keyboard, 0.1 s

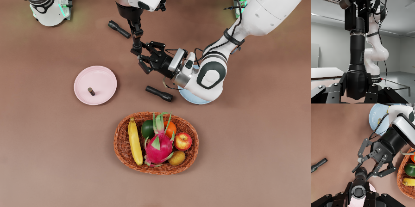R -79 678 489, 1 100 4, 34 3 -94, 27. L -84 778 494, -85 -28 44, 46 0 89, 38. Camera 1050, -2 94 33, 100 2 0

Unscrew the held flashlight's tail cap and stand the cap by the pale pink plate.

R> r3 x27 L> x38
